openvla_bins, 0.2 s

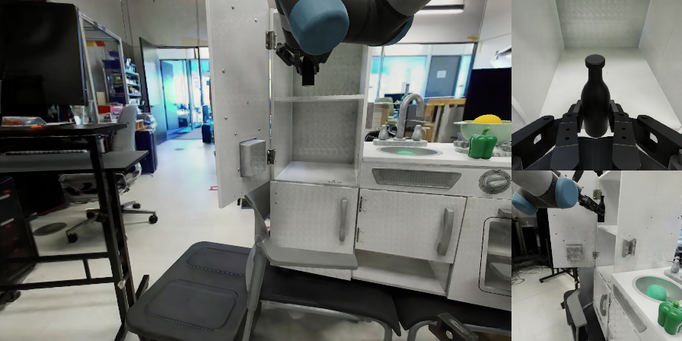R 134 -265 639, 31 27 91, 94 6 -33, 28. Camera 133, -2 -97 -25

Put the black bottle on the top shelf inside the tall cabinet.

128 128 137 128 128 128 0
